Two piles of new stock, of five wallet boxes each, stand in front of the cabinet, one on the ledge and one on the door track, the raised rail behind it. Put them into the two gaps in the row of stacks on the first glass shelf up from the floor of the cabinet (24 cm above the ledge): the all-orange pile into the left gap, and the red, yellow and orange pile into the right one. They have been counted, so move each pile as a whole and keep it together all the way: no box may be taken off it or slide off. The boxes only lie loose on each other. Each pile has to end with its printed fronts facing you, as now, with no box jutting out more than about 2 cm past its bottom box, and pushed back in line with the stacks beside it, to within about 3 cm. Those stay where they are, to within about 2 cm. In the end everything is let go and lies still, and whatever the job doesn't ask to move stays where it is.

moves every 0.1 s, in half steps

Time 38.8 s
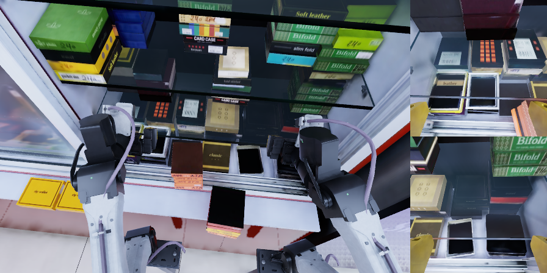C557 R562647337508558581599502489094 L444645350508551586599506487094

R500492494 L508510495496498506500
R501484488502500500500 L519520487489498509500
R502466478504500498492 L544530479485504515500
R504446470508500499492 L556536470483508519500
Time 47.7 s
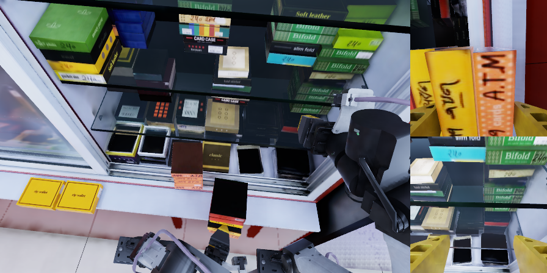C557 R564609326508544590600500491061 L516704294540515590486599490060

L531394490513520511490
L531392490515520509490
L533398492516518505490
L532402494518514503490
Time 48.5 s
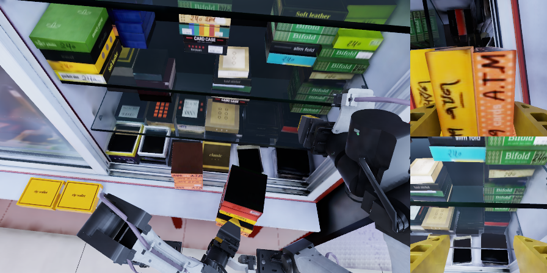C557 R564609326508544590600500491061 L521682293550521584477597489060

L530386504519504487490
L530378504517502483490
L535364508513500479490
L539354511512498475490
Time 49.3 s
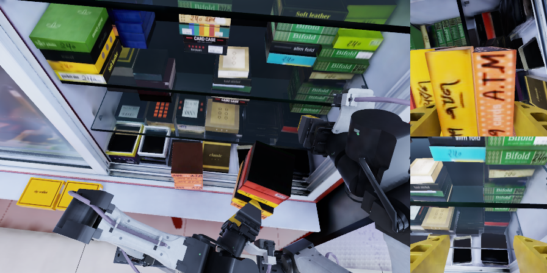C557 R564609326508544590600500491061 L531659300551514585472596501060

L541402519497494462490
L541414521495494464490
L537412521495494462490
L533408514493494457490
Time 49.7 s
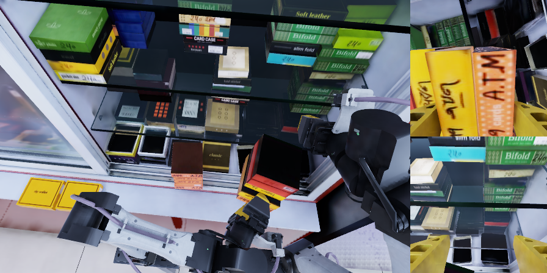C557 R564609326508544590600500491061 L535657304549514586469595502060

L529408510493496455490
L524414506493496455490
L522418508493496455490
L521420510493494455490
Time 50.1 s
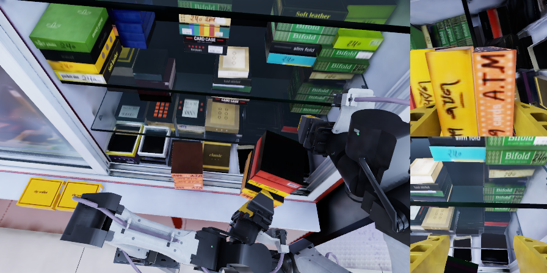C557 R564609326508544590600500491061 L537656305548514587469595502060

L521420512493492455490
L521418513493492453490
L518418507493494453490
L516418503493496453490
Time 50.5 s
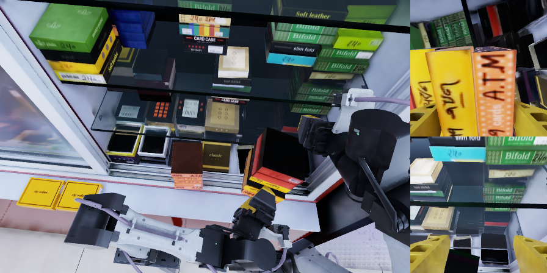C557 R564609326508544590600500491061 L538656308545514588468595501060

L514418499493496453490
L514420499493498453490
L512422499493498453490
L512424499495498456490
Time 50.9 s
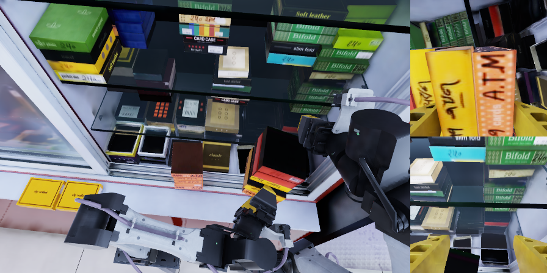C557 R564609326508544590600500491061 L539654307546513588471596501060

L510428499495498458490
L506440498495498462490
L502456500496496470490
L498470500498496478490
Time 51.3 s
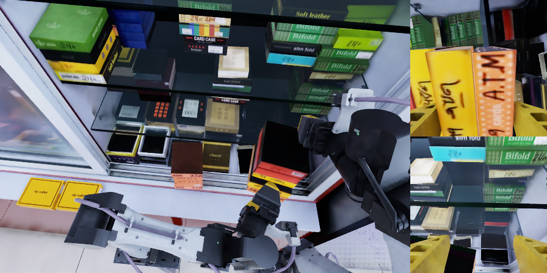C557 R564609326508544590600500491061 L540648307546510588481598499060

L498478500497498482490
L500484500499500486490
L500488500499500492490
L500494498
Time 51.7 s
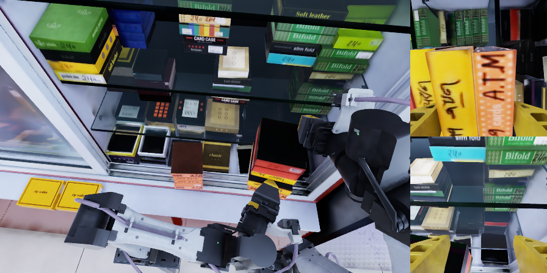C557 R564609326508544590600500491061 L540646308545507589488599498060

hold
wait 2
L509498511500504498490
L519494521
L531492544500502496490
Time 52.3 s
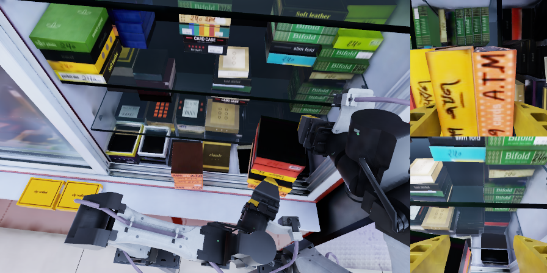C557 R564609326508544590600500491061 L540645310545507589490599498060

L542494563502498496490
L544500555
L550510558502500502490
L550512560502500502490
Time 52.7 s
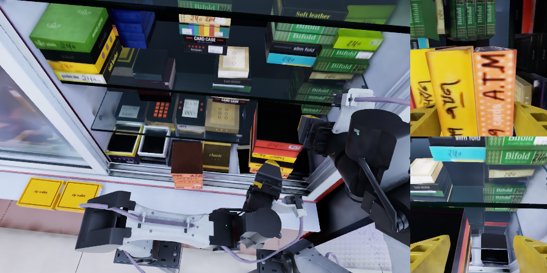C557 R564609326508544590600500491061 L542644322538505592492600498060

L550508556502500500490
L548512563502500500490
L545512567500498502490
L540510555
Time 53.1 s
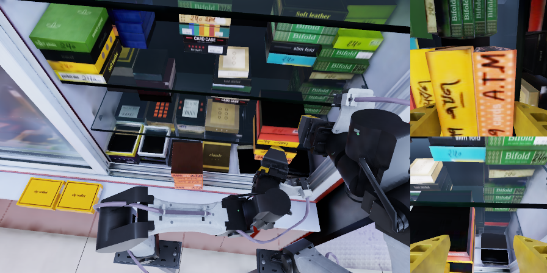C557 R564609326508544590600500491061 L547644333532505595491600497060

L536516553498500500490
L533526550498500500490
L531534538
L524542526496502502490
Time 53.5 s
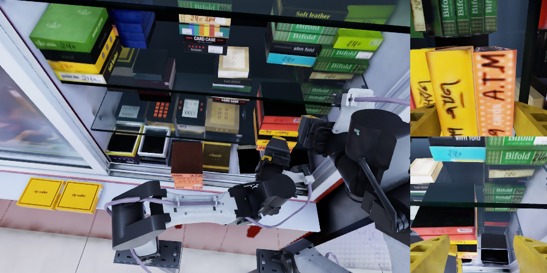C557 R564609326508544590600500491061 L549647341528507596490599496060

L519546509495506508490
L518548501495506512490
L518564499493508520521
L518584495490510529521
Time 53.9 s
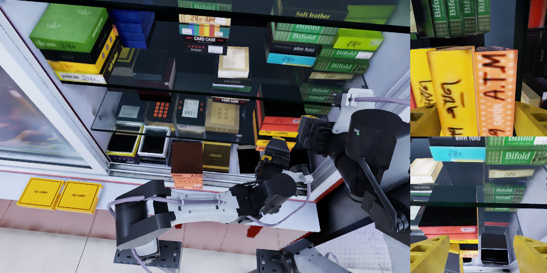C557 R564609326508544590600500491061 L549649342528508596489599495070

L516578497492510526518
L514576497492508526500
L514576497492508526500
L514578497492508528500
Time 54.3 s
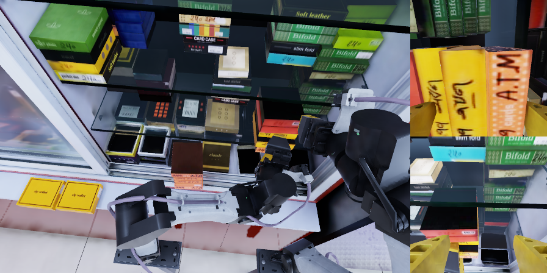C557 R564609326508544590600500491061 L549649342528508596489599495079

L511556487493506518500
L508536476493506510500
L499526460494504506500
L492518443492504505500
L466506438486504499500
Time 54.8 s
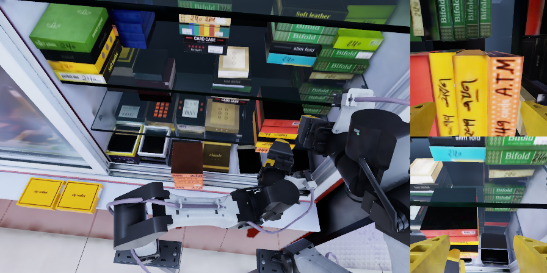C557 R564609326508544590600500491061 L550648336531508595493600494079

L444498442480504493500
L448512462482502499500
L442524468480500499500
L440540468476502502500
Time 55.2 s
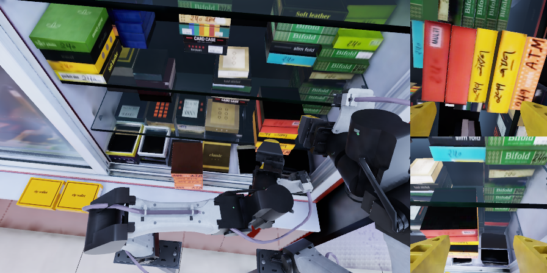C557 R564609326508544590600500491061 L542638330533509594508599487079

L444544468478502504500
L430536475476500498500
L423536485474498494500
L433544489476498500500
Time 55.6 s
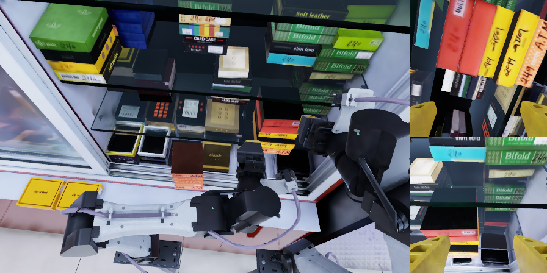C557 R564609326508544590600500491061 L531634327535513593522595478079

L428542495474498498500
L428544501474498498500
L436544504476498500500
L429538505474496496495
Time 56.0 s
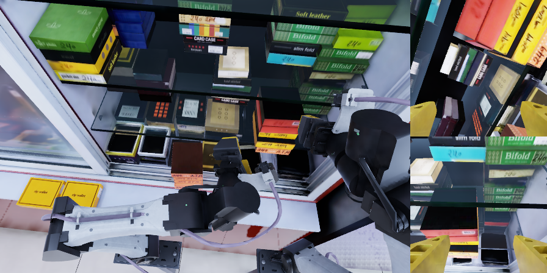C557 R564609326508544590600500491061 L519632327534517592535589471078

L427536505472496494495
L440536504474498498500
L433530505474496494500
L431530505472496492500
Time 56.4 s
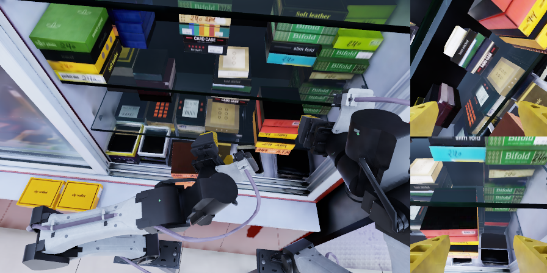C557 R564609326508544590600500491061 L507629329533521592548581465075

L442536504474496496500
L438532504474496494500
L435534506472494492500
L447538506474496498500
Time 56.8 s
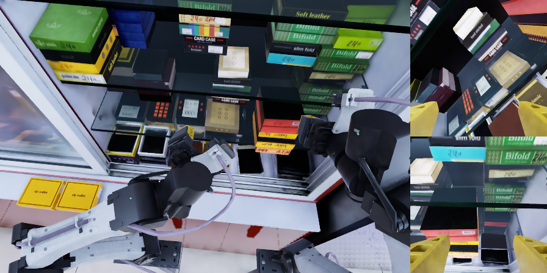C557 R564609326508544590600500491061 L494627332530523593561570463075

R496514500 L445536506472494494494
R492528499502500500500 L443536506471494490494
R494530502 L458540505474496496500
R494544504504504500500 L460540505472498494500
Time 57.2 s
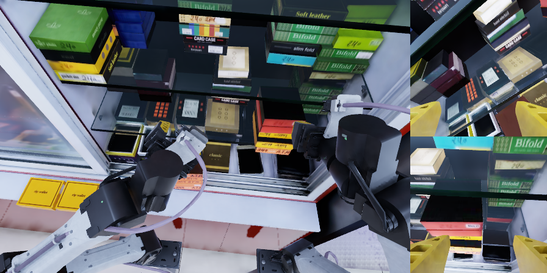C557 R562614327506546589600499493061 L481624334525525594573559465070

R490552503508508503500 L462540505472500492500
R488556505508508501500 L463540507472498492500
R489558507510510503500 L464538505473500488500
R493556508514512503500 L470540506471500486500
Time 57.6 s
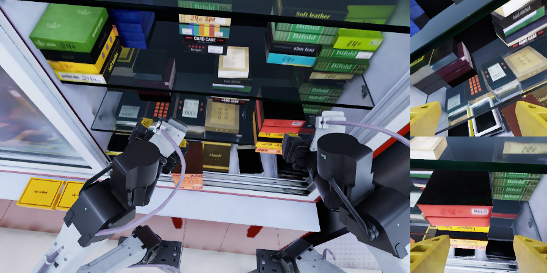C557 R559625326506545589600499494061 L470622336519527595582549470070

R491556507512512503500 L471542508471500486500
R489558507512512503500 L474540506471502482494
R491556509514514505500 L473540508471502478494
R493552508512512505500 L481542509471504480500
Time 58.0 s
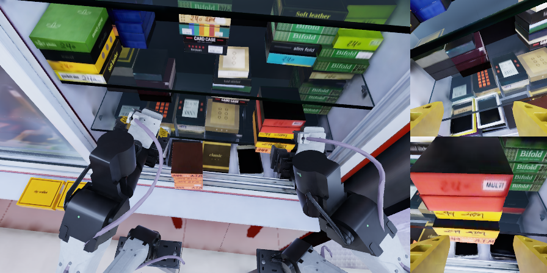C557 R555638326507543590600498494061 L459621338510528595590538479065

R493554510512512505500 L483542513472506476500
R493552512512512505500 L487544517470506474500
R493550510510510503500 L485548521470504474500
R495542512510510503500 L493548520472506472500
